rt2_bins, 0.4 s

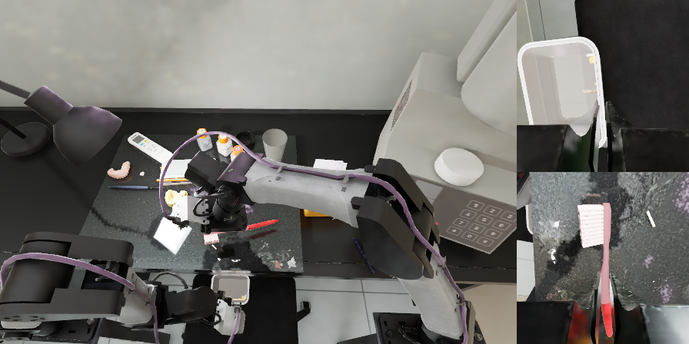R 208 30 49, -6 34 -94, 98 21 2, 9. L 68 55 -122, 18 -63 -76, -95 9 -30, 6. Camera -51 -62 663, 58 4 -81, 4 -100 -2

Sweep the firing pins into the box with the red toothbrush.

0 137 131 125 128 128 126 255 128 136 128 128 128 128 255
